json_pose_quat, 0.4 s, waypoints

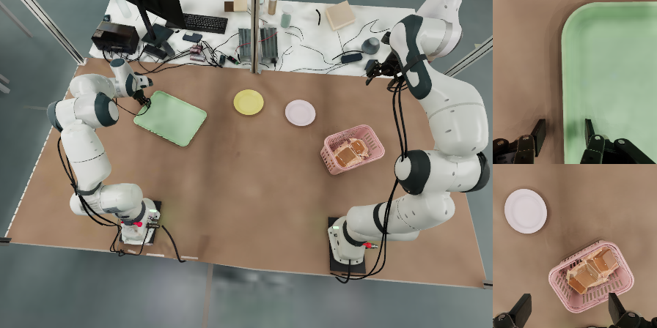R 546 -510 460, -10 6 -99, -6 -100 -5, 88. L 651 667 12, 0 0 -100, -39 -92 0, 48. Camera -146 -16 1266, 35 2 -94, 8 -100 1
{"right": {"position": [0.546, -0.510, 0.460], "rotation": [0.027, -0.998, 0.030, 0.053], "gripper": 0.088}, "left": {"position": [0.651, 0.667, 0.012], "rotation": [0.000, 0.980, -0.198, -0.001], "gripper": 0.048}}

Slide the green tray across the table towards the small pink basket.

{"left": {"position": [0.649, 0.664, 0.018], "rotation": [0.000, 0.981, -0.193, -0.001], "gripper": 0.008}}
